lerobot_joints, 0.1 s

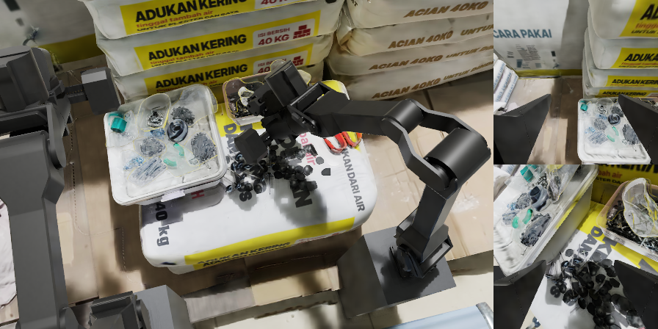R joints 27 103 50 -6 -19 4, 324 -39 97, 29 52 -81, 53 -79 -32, 86. L joints 0 70 75 -43 -1 0, 357 267 376, 79 0 -62, 0 -100 0, 86. Camera -86 79 1025, 35 -9 -93, -25 -97 0
{"right_j1.pos": 27.1, "right_j2.pos": 102.8, "right_j3.pos": 50.1, "right_j4.pos": -5.9, "right_j5.pos": -19.2, "right_j6.pos": 4.3, "right_grip.pos": 100, "left_j1.pos": -0.5, "left_j2.pos": 69.9, "left_j3.pos": 74.7, "left_j4.pos": -42.9, "left_j5.pos": -0.6, "left_j6.pos": -0.3, "left_grip.pos": 100}

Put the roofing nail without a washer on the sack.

{"right_j1.pos": 27.0, "right_j2.pos": 104.8, "right_j3.pos": 49.5, "right_j4.pos": -3.3, "right_j5.pos": -19.2, "right_j6.pos": 4.2, "right_grip.pos": 100, "left_j1.pos": -0.5, "left_j2.pos": 69.9, "left_j3.pos": 74.7, "left_j4.pos": -42.9, "left_j5.pos": -0.6, "left_j6.pos": -0.3, "left_grip.pos": 100}
